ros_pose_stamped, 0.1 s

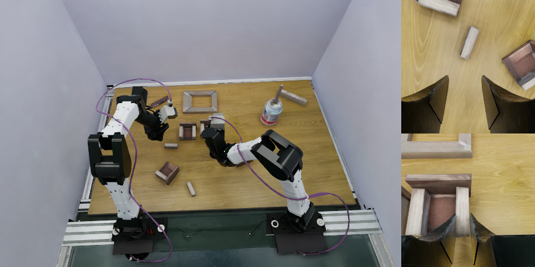R 419 -18 51, 95 -4 -32, -4 -100 1, 16. L 374 226 110, 10 -51 -85, -96 -28 6, 44. Camera -171 49 970, 53 0 -85, -4 -100 -2
right_pose: {position: {x: 0.4187, y: -0.0176, z: 0.0511}, orientation: {x: 0.813, y: -0.011, z: 0.582, w: 0.015}}
right_gripper: {position: 0.0162}
left_pose: {position: {x: 0.3738, y: 0.2264, z: 0.1101}, orientation: {x: 0.775, y: -0.571, z: 0.198, w: 0.185}}
left_gripper: {position: 0.0438}

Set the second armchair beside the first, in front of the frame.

right_pose: {position: {x: 0.4186, y: -0.0218, z: 0.0341}, orientation: {x: 0.813, y: -0.007, z: 0.582, w: 0.016}}
right_gripper: {position: 0.0109}
left_pose: {position: {x: 0.3731, y: 0.2172, z: 0.0935}, orientation: {x: 0.723, y: -0.634, z: 0.197, w: 0.189}}
left_gripper: {position: 0.0440}
